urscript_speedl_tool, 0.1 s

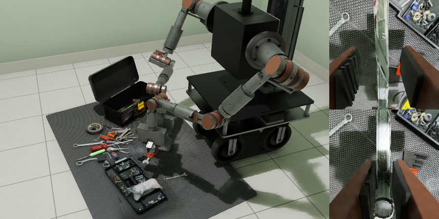R -37 1227 1494, -12 95 -29, -94 -1 34, 13. L -62 1228 1418, 0 100 0, -94 0 34, 36. Camera 1381, 0 56 83, 100 0 0

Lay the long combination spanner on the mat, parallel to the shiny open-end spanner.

speedl(in_tool([0.000, 0.000, 0.000, 0.00, 0.00, 0.00]), a=5) # right
rq_move(255) # right
speedl(in_tool([-0.014, 0.000, 0.000, -0.01, -0.02, 0.03]), a=5) # left
rq_move(126) # left
